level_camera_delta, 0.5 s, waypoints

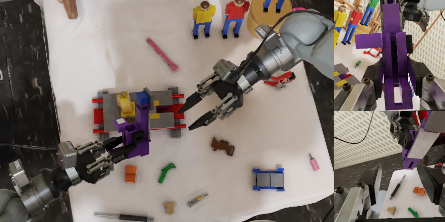R 43 1099 257, -80 23 -55, -44 40 80, 48. L -82 1141 214, 86 10 49, 46 -57 -68, 29. Camera 1359, 0 97 24, 100 0 0

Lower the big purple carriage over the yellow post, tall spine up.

R501501498499500500499 L532478495517502501471
